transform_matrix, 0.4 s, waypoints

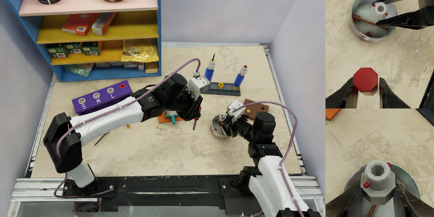R 249 -228 107, 74 56 -38, 65 -74 18, 28. L 231 -107 210, 26 -79 -55, -86 -45 24, 19. Camera -165 22 949, 49 0 -87, -1 -100 0
right matrix: 0.182 0.646 0.742 0.249 0.373 -0.743 0.555 -0.228 0.910 0.176 -0.376 0.107; gripper: 0.028
left matrix: 0.437 -0.860 0.264 0.231 -0.412 -0.452 -0.791 -0.107 0.799 0.237 -0.552 0.210; gripper: 0.019

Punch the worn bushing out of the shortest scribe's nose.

right matrix: 0.183 0.646 0.741 0.249 0.373 -0.743 0.556 -0.228 0.909 0.175 -0.377 0.107; gripper: 0.000
left matrix: 0.625 -0.771 0.122 0.192 -0.656 -0.603 -0.454 0.040 0.424 0.204 -0.883 0.145; gripper: 0.000
